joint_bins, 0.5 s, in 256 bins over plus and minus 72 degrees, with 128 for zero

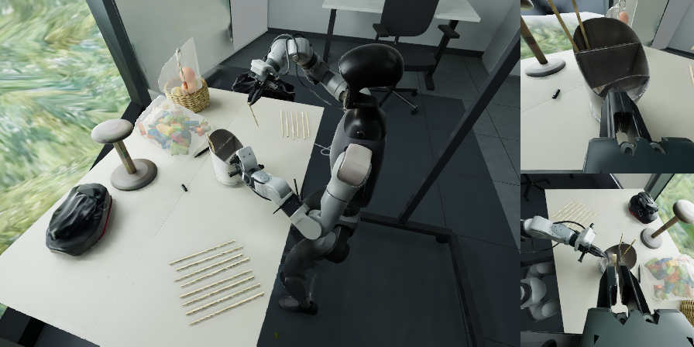R joints -93 -56 33 -3 45 73 57, 324 -39 302, 36 68 -64, 93 -31 19, 3. L joints -20 26 -13 -19 -26 36 -14, 357 41 117, 77 -60 -22, -62 -79 1, 0. Camera 77 655 757, 21 -66 -72, -95 -30 0

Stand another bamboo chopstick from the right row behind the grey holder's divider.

130 157 110 170 127 97 103 0 128 128 128 128 128 128 128 0
